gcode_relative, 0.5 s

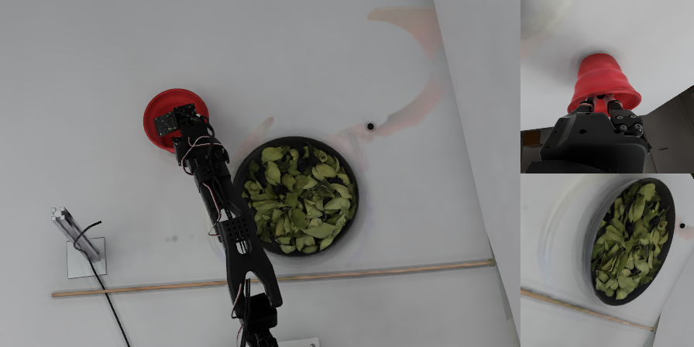R 383 102 93, 60 25 -76, -18 97 17, 9. Camera -146 27 1358, 33 -4 -94, -12 -99 0

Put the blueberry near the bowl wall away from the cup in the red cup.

G91 G1 X-0.3 Y0.3 Z-0.9 A0.0 B-0.2 C0.0 S22.7
